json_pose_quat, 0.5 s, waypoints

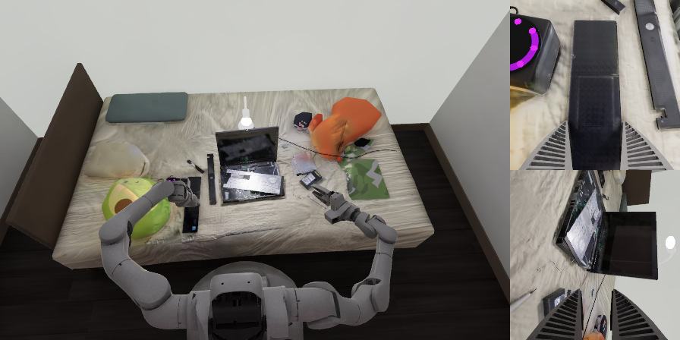R 579 -373 156, 77 55 -34, 27 20 94, 39. L 600 260 21, 31 0 -95, 0 -100 0, 70. Camera -137 -35 1422, 56 -3 -83, -5 -100 0
{"right": {"position": [0.579, -0.373, 0.156], "rotation": [0.264, 0.374, 0.728, 0.511], "gripper": 0.039}, "left": {"position": [0.600, 0.260, 0.021], "rotation": [0.002, 0.988, -0.002, 0.154], "gripper": 0.070}}

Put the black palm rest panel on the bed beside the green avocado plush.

{"right": {"position": [0.579, -0.373, 0.157], "gripper": 0.040}, "left": {"position": [0.602, 0.260, 0.021], "rotation": [0.001, 0.988, -0.001, 0.157], "gripper": 0.030}}
